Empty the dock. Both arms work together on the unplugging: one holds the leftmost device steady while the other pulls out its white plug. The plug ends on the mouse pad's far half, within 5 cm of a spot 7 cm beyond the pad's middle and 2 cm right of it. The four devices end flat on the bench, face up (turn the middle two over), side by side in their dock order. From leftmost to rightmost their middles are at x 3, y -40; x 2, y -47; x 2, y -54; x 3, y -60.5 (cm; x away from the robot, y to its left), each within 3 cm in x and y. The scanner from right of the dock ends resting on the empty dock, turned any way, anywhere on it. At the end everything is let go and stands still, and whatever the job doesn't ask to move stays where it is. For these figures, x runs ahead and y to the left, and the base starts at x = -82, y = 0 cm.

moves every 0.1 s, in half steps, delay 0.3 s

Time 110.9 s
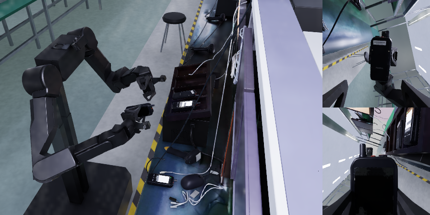C537 R478707509551506586526594478054e384718440 L483703546509516402469407482072e434733643

R530570413441512520490 L553498541557486487500
R529576409439514522490 L555498542557484487500
R527576415441512521490 L555502542557484489500
R527574415443510521490 L559504544557482491500
R526574412441512521490 L564508547560480493500
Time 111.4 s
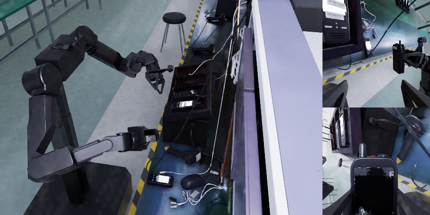C537 R485728490553556564505573432053e387707433 L497705556526560424469431435072e455710651

R527576407441514521490 L564508547559480491500
R526576414443512521490 L565508551557480491500
R528582421445512521490 L558508546550482495500
R528590434449510520490e563510531 L553506541544484496500
R520586453464508515490e545522532 L538502527532488496500
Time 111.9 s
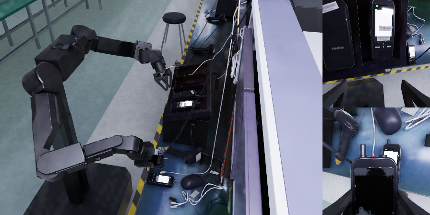C537 R491747469544588520487528405053e398701432 L510707566540585466477474406072e470683649

R510580469482508512490 L528498517520492496500
R503574475489504506490 L516496511510496498500e506456491
R498578480494504503490 L510494508e504462497
R491564487 L509484506503498495500
R488552492 L507490505
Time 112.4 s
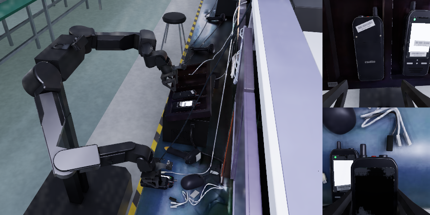C537 R496767460535593494481501402053e408704438 L517710571542590491485497401072e476667643

R497532493 L503496506
R498524492 L503494504
R497514493 L505494503
R495508493 L505494503
R495504493 L503496504
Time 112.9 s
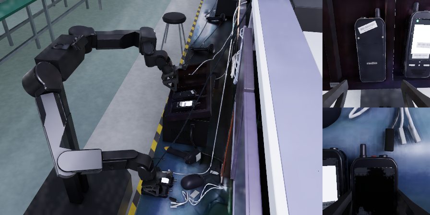C537 R495777459534594494480501402053e409708440 L517709572543590492485498401072e476664643

R497502493
R497504494
R497504494
R497502494
hold
hold
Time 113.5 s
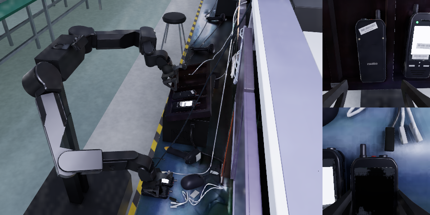C537 R495778459534594493479500402053e410708441 L518709572544590492485498401072e476664643

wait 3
L508514500500496498500
L515532503502494498500
L517548503502494502500
L512560500503496504500
L513550495
L511540496
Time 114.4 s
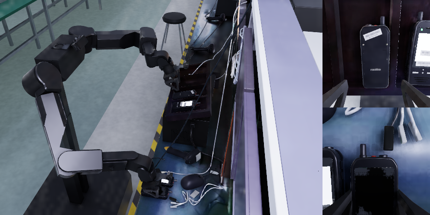C537 R495779459534594493480500402053e410708441 L521712573546589494489499401072e476666642

L511532496
L509528494
L505516495
L499508494
L498502492
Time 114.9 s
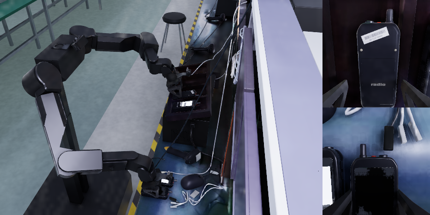C537 R495779459534594493480500402053e410708441 L524721573546589496490501401072e477671641

L498502492
L498502492
L497502494
L497502496
hold
hold
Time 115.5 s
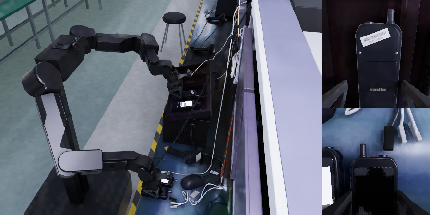C537 R495779459534594493480500402053e410708441 L525722573545589496490500400072e477673640

hold
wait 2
R500498500500500500514 L500498498500500500460
R500498500500500500511 L500498498500500500460
R500498500500500500510 L500498498500498500460
L500498502500498500460
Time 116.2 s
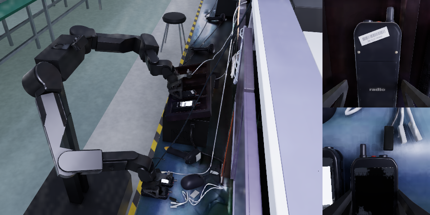C537 R495779459534594493480500402058e410708441 L524722573545589495490500401056e477673640

L500498502500500500460
L500498502500500500460
hold
R492478502 L505480505
R484456503 L510460508
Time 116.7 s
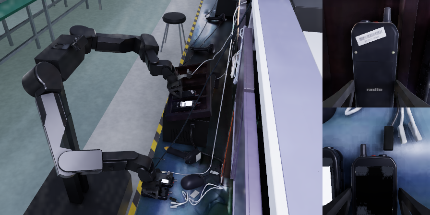C537 R495779459534594493480500402063e409707440 L524722572545589496490500400053e477672640

R476420505 L510440508
R470396502501498496500 L512424510
R471384518514494489500 L495418507495500497490
R477380531528492485500 L477420498492504500490
R481392538541492478500 L454442470471514499490
R476414543548490476500e423504480 L443456448449518500490
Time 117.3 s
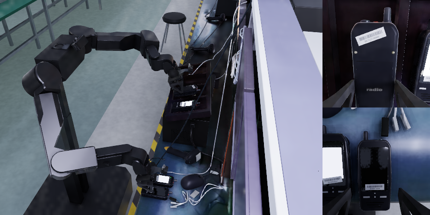C537 R488764461533594497481503402063e402704435 L525711573544589495491499400053e476669642

R473426542551492478505e422514488 L427484441440522507490
R479422541555492477505 L424500441443524509490
R480416534552492476505 L429484440440522505490
R479420528551494478500 L429478438438522504490
R478426535551494478500 L428482434438522504490
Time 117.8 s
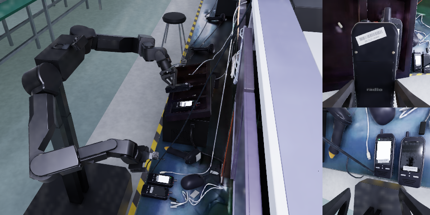C537 R482741476548576544496553415067e386703430 L510704560536579451476457413053e469685648

R481424536551494478500 L424484431438524506490
R479424541553492478500 L427482437440522505490
R480424547555492477500e470558536 L429482440440520505490
R480422557561490476506e480578553 L429484440440522507490
R478414563564488473506 L429486440441522509490
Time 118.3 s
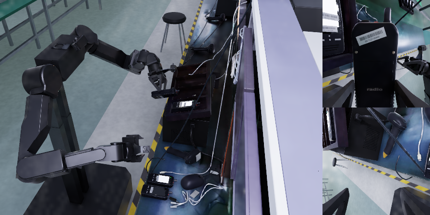C537 R477725485554542573512582444069e376708432 L495702546522547415466422448053e455713646

R485418562553492478505 L445488449449516508490
R490424563542494484500e511574567 L457496457457512508490
R496434564526494489500e520564563 L472496471469510508490
R502440563515498491500 L482498479479508506490
R505452546503500493500 L496496491490504502490
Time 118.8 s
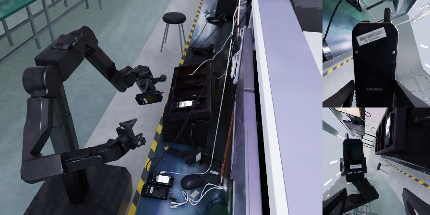C537 R473707501551494586530595489075e374722443 L477698532503500400465406499053e438735636

R504456540500498492500e530522529 L502494498
R500472531503496493500e520524531 L502492500
R499476516507498495500 L500490500
R501482496 L500490500
R501484494 L500490500
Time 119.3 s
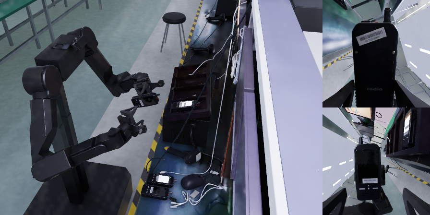C537 R474701511550490586531595493075e377729450 L476699530501494400466406505053e434739632

R499484496 L500494500
R499484496 L500494500
R500488498 L500496498
R502490498 L500496498
R502494498 L500496498
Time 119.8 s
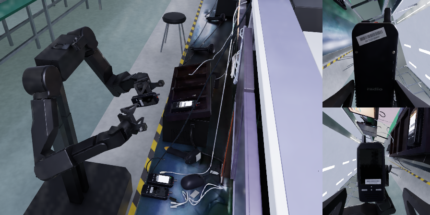C537 R474700511550489586532594493075e378731452 L476699530500494400467406506053e434739632

R500496500
hold
hold
hold
R507494517
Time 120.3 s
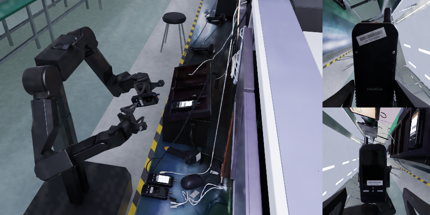C537 R474699510550489586533594493075e381732453 L476698530500493400467406506053e434739632

R517492533
R523486557499498496500
R527488576e557528550
R522490571500496498500e551526551
R518486560
R515498544
R514498540
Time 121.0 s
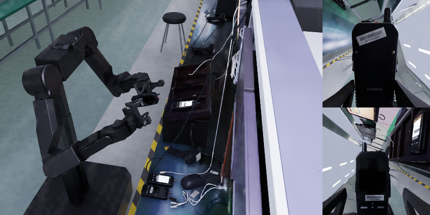C537 R481696521551489585534593492075e388734457 L476698530500493400467406506053e434739632

R510502529
R504504520
R502506510500500502460
R502506510500500502460
R502506510500498502460
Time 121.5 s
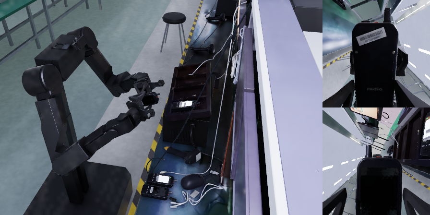C537 R482694526550488586535593492075e393736461 L476698530500493400467406506053e434739632

R500506512500498500460
R500504510500498500460
R498504511500498500460
R498504509
R498504509
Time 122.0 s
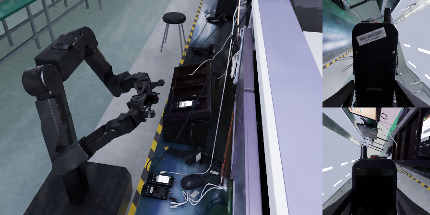C537 R483695526552489585534594492054e393736461 L476698530500493400466406507053e434739632

R497504507
R497502507
R497502507
R497502507
R497502507
R497502507
R497502507
R497502507
R497502507
R497502507
R497502507
R497502507 L498500500500500500520
R497504507 L498500500500500500520
R497502507 L498500500500500500519
R502494491
R504494487
